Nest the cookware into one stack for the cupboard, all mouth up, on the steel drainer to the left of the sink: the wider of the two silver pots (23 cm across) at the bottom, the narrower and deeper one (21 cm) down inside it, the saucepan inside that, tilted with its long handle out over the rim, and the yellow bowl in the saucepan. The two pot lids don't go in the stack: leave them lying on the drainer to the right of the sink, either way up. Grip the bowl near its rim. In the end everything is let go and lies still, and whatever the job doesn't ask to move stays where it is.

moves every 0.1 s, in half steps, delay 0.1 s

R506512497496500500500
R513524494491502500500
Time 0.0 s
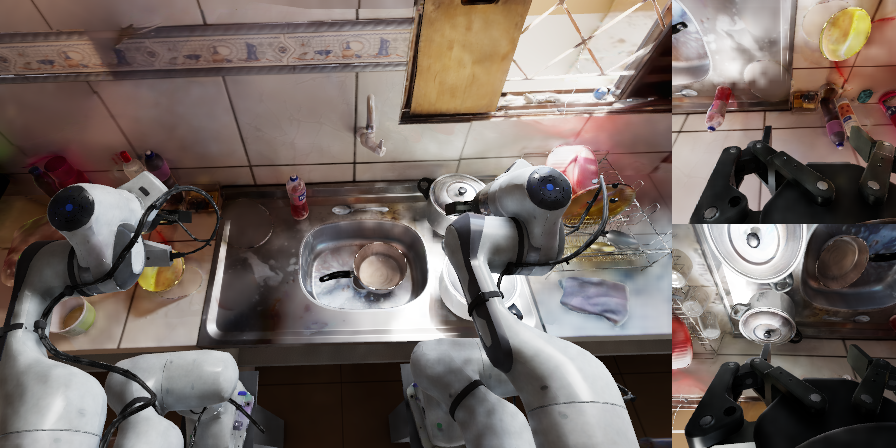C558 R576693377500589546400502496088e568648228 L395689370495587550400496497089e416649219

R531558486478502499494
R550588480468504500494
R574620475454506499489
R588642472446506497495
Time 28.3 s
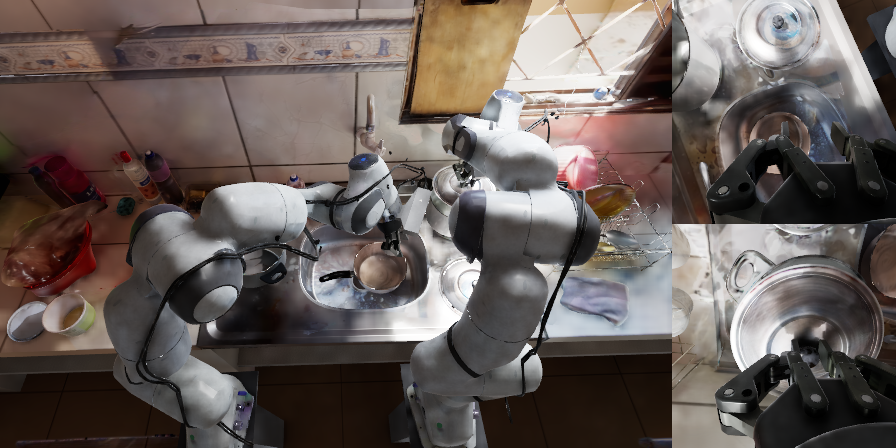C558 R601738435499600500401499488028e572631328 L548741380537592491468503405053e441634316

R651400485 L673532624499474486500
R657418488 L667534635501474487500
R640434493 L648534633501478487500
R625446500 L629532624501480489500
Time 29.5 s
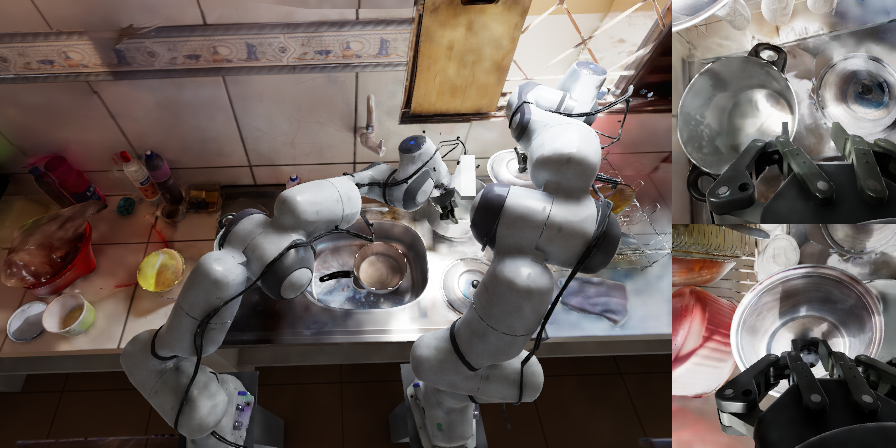C558 R636723433500600500401500488028e580633330 L585744407550587499487507401053e463664334

R505482499 L501518519
R503488499 L503512515
R500496500 L503504511
L502498504
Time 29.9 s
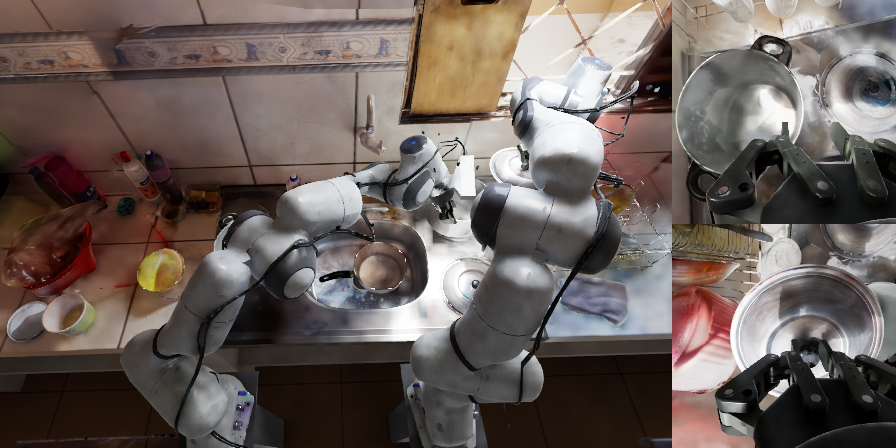C558 R637720433500600500401500487028e580633330 L585747409549587500488507401053e464667335

R497504501 L500494500
L500494496
L499496495
L499496495
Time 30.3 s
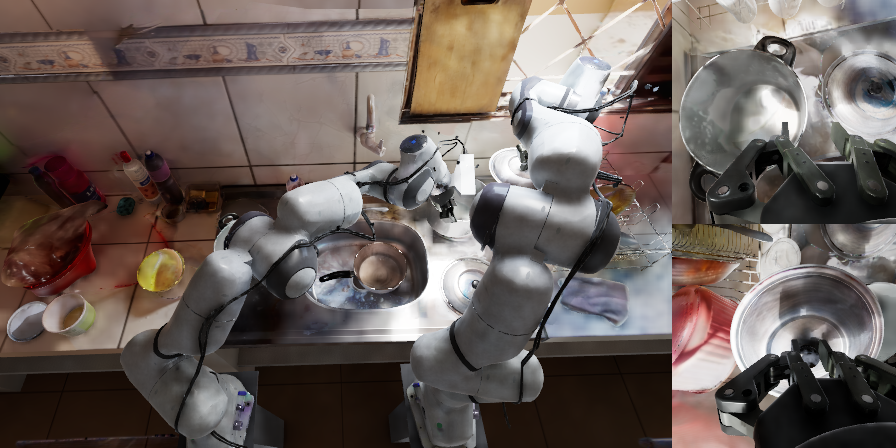C558 R637720433500600499401500486028e580633330 L585746410549587500488507401053e464668336

L499498495
L499498495
L496498495
L495498497
L495498497
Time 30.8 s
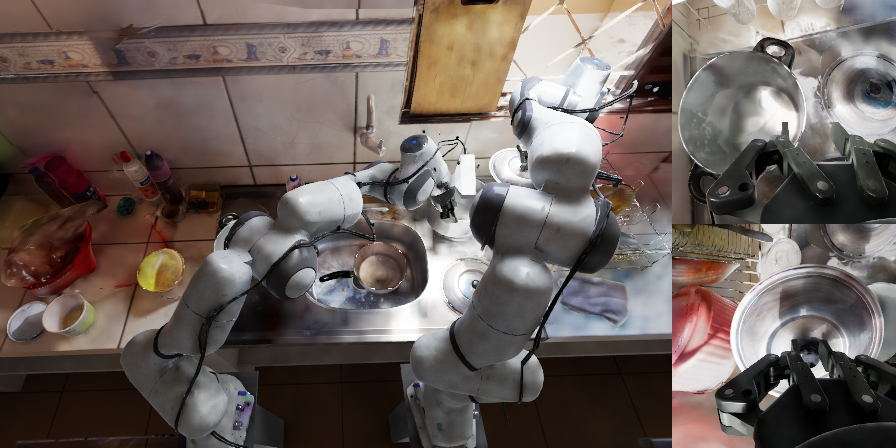C558 R637720433500600499401500486028e580633330 L586746410549587500488507401053e464668335

L495498497
L495498497
L495500497
L495500497
L497500498
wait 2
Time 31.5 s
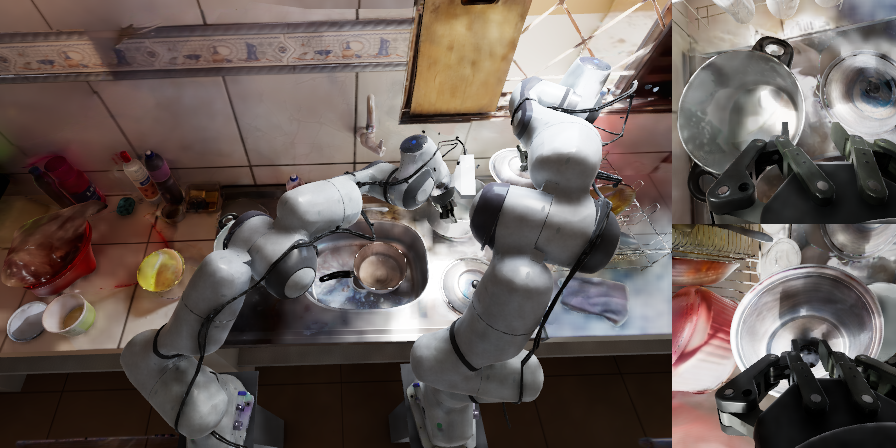C558 R637720433500600499401500486028e580633330 L585746409549587500488507401053e464667335

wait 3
L508512502
L515524502
L532548500
L548572500
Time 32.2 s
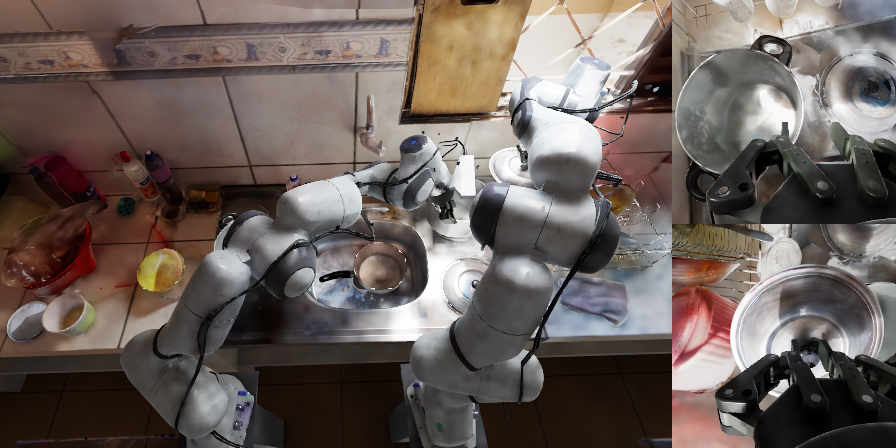C558 R637720433500600499401500486028e580633330 L585747409548588499488506401053e464668335

L558580503
L564580509
L559568518505498496500
L553556521506498497500
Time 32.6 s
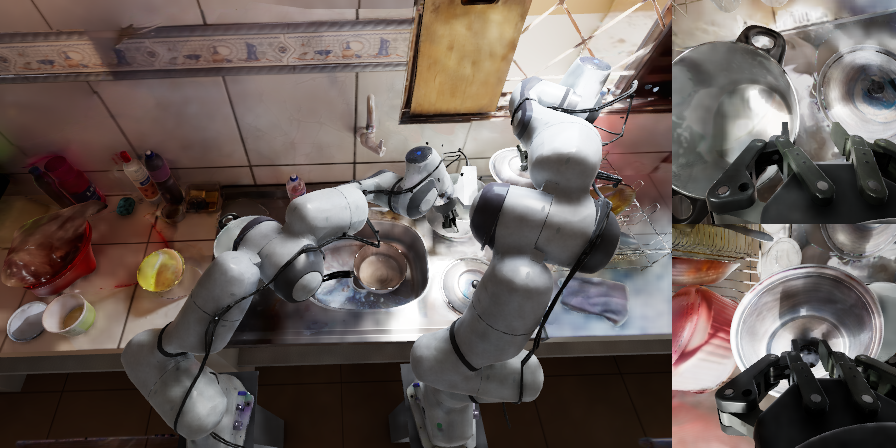C558 R637720433500600499401500486028e580633330 L590758406548588497487504401053e468675336

L540534523506498497500
L530520520505498499500
L522508517505498499460
L517506514506500501460
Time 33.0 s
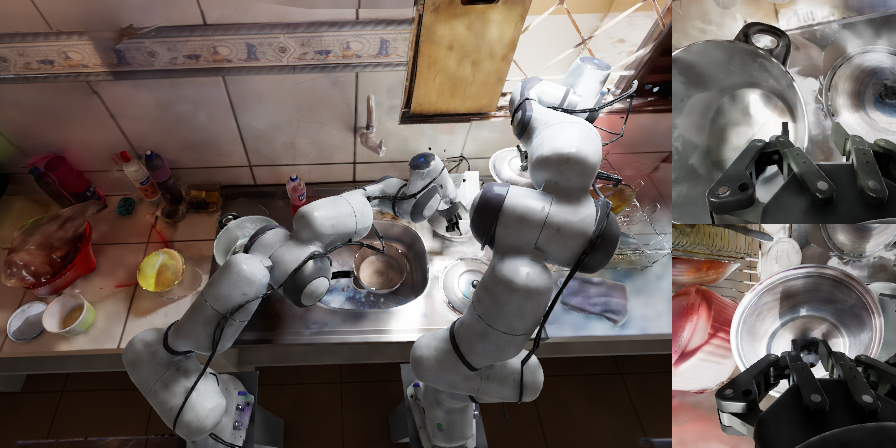C558 R637720433500600499401500486028e580633330 L593762408549587498488504401052e470682336

L515506511506500501460
L514508508504500500465
L515508506503500499482
L514502503503500499489
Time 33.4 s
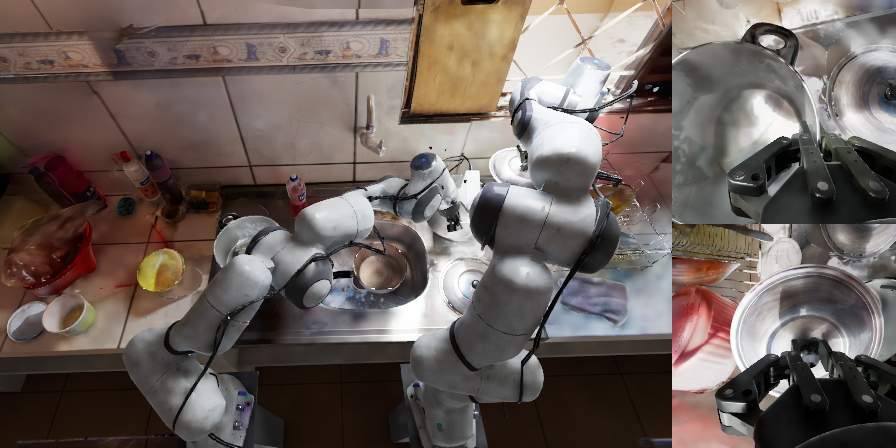C558 R637720433500600499401500486028e580633330 L594763408548588499488505401008e471683336

L508500509503500499492
L507498511504500498492
L507500511504500498492
L506500510
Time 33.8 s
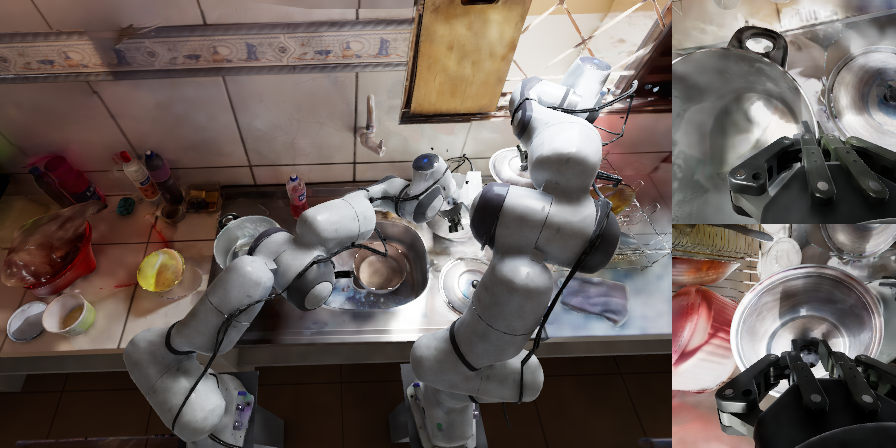C558 R637720433500600499401500486028e580633330 L594763408548588499488505401008e472684336

L505500507
L503500506
L501500505
L501500505
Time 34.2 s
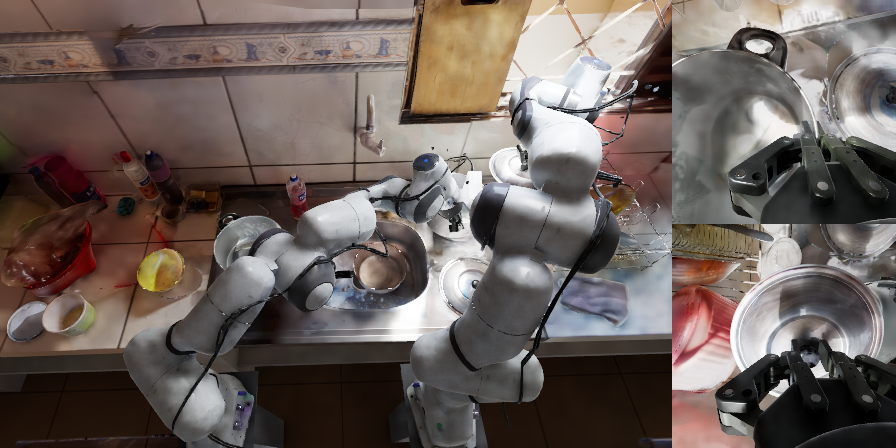C558 R637720433500600499401500486028e580633330 L595762408548588499488506401008e472685336

L502500504
L499488502
L494474499
L483450490
L470426480
L442410460498504499492
L418396442497506501492
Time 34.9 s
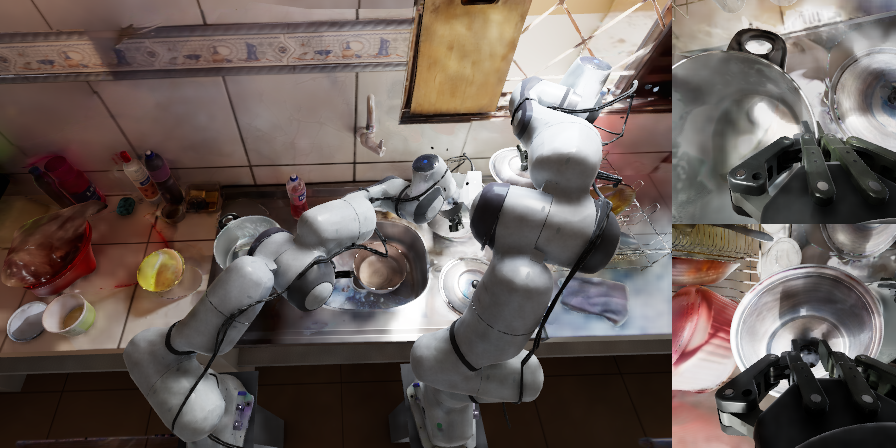C558 R637720433500600499401500487028e580633330 L594761408549587501489508401008e470680335

L386390421496510500492
L365390402496512500492
L342394389495514501492
L327400380495516501492
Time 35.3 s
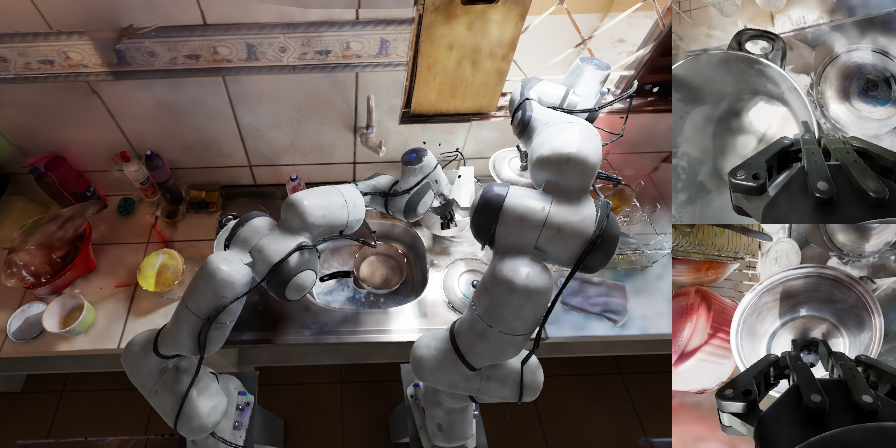C558 R637720433500600499401500487028e580633330 L582750402549587498485506401008e461661333

R488498498 L313404379496518502492
R474498497 L306408380499518502492
R440500491 L300416386501520503492
R408500487503500499490 L296422390501520503492
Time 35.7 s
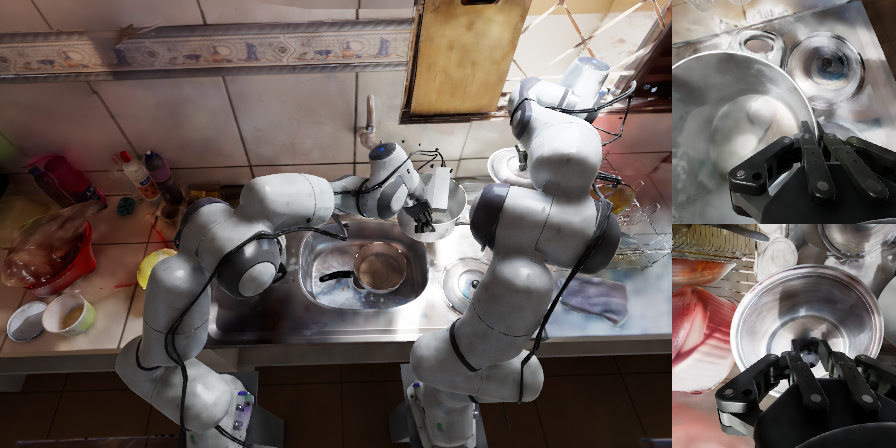C558 R634720433499600499401499487028e579632328 L560739391549586491477503403008e445641324

R374510479 L293430395500522504492
R351518470 L291434402501522505492
R359552465503498495490 L293440411502524504492
R374584463502498492490 L294444417503524502492
